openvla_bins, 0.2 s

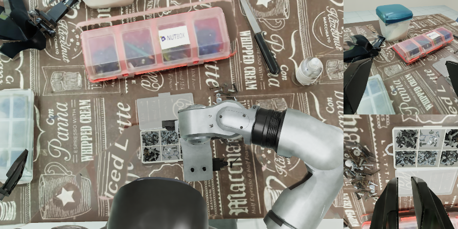R 40 37 826, 1 15 99, -100 5 0, 12. L -279 49 695, 43 -81 40, 90 42 -11, 82. Camera 923, 0 -16 -99

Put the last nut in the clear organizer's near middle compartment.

137 123 127 128 128 128 38 128 128 128 128 128 128 255
